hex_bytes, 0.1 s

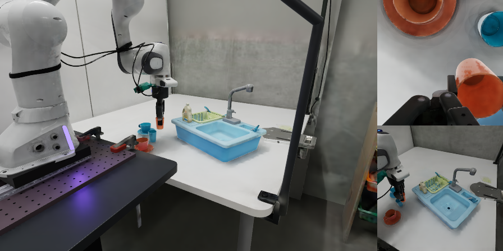R -130 340 999, -2 100 -3, -1 3 100, 41. Camera 454, 0 34 94, 100 0 0

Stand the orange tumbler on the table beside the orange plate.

7ED7C384B80D8077F1FC4
